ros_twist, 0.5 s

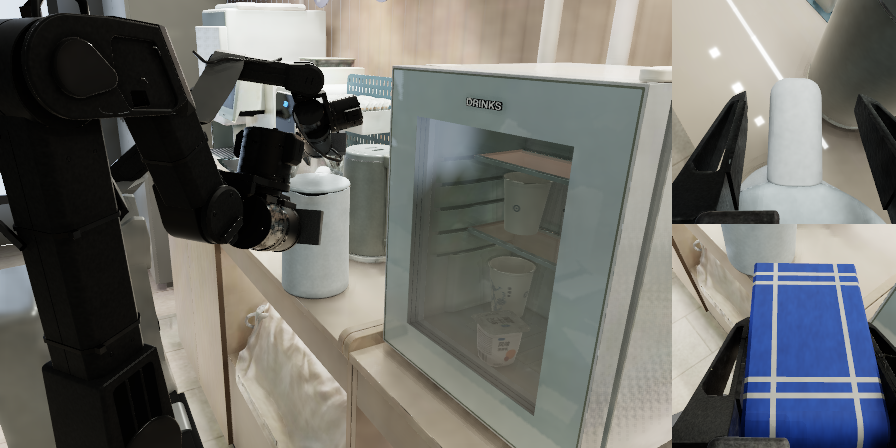R 256 -82 245, 58 73 -37, 78 -62 0, 52. L 477 288 244, 40 66 -64, 85 -52 0, 54. Camera -4 -720 494, 43 84 -33, 89 -45 1

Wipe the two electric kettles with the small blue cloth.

right_twist: {linear: {x: 0.000, y: 0.000, z: 0.000}, angular: {x: 0.00, y: 0.00, z: 0.00}}
right_gripper: {position: 0.011}
left_twist: {linear: {x: -0.002, y: 0.001, z: -0.049}, angular: {x: -0.11, y: 0.05, z: -0.04}}
left_gripper: {position: 0.055}
